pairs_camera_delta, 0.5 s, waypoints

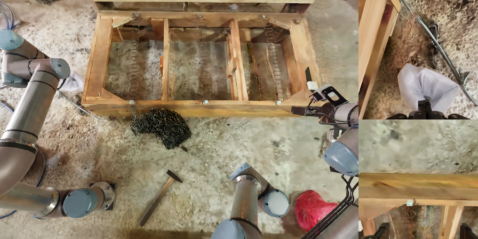R 490 -42 676, -2 -17 98, -100 -1 -2, 88. L -631 -243 910, -7 12 99, -94 32 -11, 2. Camera 1044, 1 -28 -96

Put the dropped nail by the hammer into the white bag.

L: position x=-22 y=+4 z=+74 rotation rx=+0.8 ry=-0.5 rz=-2.9 grip=-2
